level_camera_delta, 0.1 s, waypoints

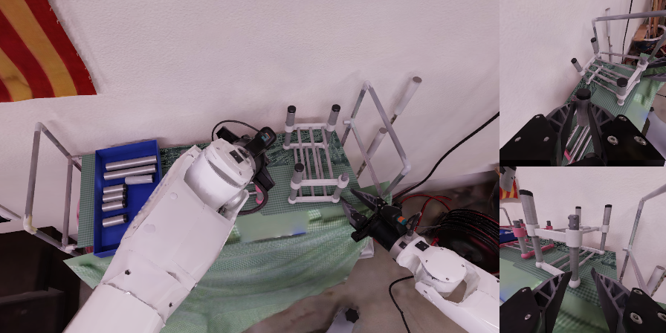R 257 768 339, -54 26 80, 83 1 55, 39. L 18 593 375, 30 71 64, 66 33 -68, 21. Camera 813, 0 87 50, 100 0 0

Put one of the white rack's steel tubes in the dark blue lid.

R465492472500525501501 L428516499494502514479
